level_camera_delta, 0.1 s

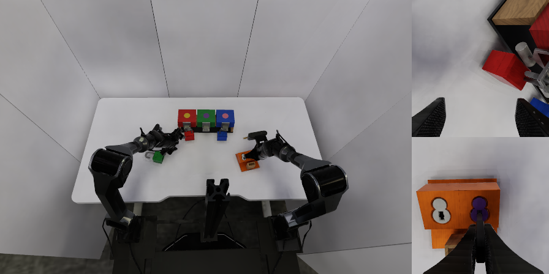R 247 924 442, -8 95 29, 97 1 23, 7. L -112 926 508, 39 82 42, 58 -57 58, 65. Camera 1003, 2 86 50, 100 -2 0

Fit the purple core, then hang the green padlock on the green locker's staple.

R500500500500500500493 L426493471453477492501
